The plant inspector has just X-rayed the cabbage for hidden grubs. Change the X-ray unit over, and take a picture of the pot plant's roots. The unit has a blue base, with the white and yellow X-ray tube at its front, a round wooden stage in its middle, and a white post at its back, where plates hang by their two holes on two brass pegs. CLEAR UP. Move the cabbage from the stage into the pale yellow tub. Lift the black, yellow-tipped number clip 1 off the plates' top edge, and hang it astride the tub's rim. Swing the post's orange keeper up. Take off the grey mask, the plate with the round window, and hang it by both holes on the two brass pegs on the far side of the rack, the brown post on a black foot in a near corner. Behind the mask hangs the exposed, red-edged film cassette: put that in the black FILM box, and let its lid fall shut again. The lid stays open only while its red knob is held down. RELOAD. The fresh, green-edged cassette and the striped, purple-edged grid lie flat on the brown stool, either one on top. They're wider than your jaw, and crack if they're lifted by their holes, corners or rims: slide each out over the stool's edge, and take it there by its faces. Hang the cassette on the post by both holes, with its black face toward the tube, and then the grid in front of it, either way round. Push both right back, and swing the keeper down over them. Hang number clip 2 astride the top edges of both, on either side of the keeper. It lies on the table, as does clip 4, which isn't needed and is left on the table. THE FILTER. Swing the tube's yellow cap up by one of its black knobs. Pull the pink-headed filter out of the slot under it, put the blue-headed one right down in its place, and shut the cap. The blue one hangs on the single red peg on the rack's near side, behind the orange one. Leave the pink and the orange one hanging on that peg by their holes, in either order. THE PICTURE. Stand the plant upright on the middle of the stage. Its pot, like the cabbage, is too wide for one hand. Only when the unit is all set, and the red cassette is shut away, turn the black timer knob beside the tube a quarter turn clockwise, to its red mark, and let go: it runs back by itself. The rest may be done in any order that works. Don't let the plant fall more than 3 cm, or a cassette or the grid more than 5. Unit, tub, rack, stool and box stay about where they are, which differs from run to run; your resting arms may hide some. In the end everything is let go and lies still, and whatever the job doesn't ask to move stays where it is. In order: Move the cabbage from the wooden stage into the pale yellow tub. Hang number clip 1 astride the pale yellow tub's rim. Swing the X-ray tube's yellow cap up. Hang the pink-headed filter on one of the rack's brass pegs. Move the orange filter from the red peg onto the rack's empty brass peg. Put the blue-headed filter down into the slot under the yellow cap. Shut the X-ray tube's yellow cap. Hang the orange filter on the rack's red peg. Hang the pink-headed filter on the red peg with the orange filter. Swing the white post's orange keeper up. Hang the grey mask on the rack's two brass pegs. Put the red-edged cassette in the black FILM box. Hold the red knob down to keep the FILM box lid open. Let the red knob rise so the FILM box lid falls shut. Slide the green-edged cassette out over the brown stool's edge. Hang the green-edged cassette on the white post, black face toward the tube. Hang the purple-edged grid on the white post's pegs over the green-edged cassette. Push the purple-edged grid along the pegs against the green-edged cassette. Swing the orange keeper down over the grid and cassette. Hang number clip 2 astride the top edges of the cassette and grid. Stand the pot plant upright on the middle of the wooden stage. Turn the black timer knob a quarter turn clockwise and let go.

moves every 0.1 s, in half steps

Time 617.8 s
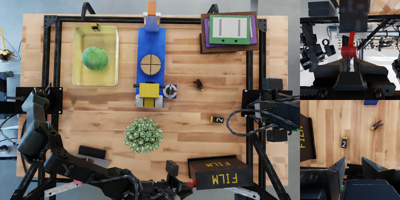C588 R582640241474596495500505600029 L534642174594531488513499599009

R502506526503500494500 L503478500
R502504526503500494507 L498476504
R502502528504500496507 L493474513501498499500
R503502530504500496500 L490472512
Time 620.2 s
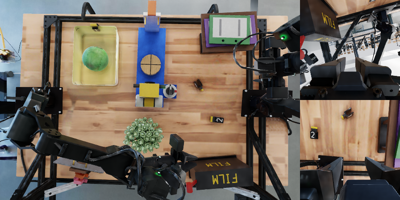C588 R588642273487599501500499600042 L536638200594535499510475596016

R511500529 L508494531507498496500
R511500529500500497500 L506494530507500496500
R512500527 L508494528507500499500
R512500527 L508494531507498499500
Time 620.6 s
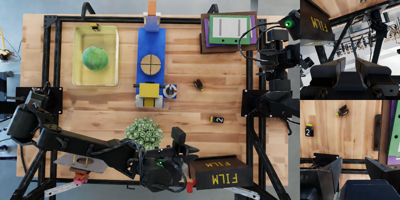C588 R590642278488599501500499600042 L538639206594534501510470595016

R513500529500500497500 L508492528509498497500
R511500526 L506494527509498497500
R511500526500500497506 L506490527507498496508
R513500526500500497506 L506492530507498496508
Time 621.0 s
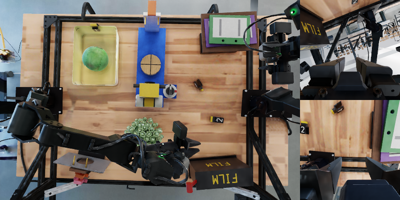C588 R592642284489599501499499600045 L539639212594533504508464593021

R513500526 L506492530509500497505
R513500526500498497500 L506494530509500497500
R513500529 L506492530507498496500
R513500529 L506492530507498496500
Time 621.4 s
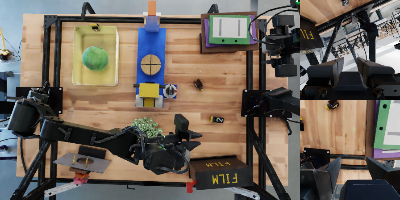C588 R595642289490599501499499600047 L540639218595532507508459591024

R515500527500500497500 L506492530509500497500
R512500524 L506492527507500499500
R512500524 L505492526507498499500
R511500526500500497500 L506490530507498496500
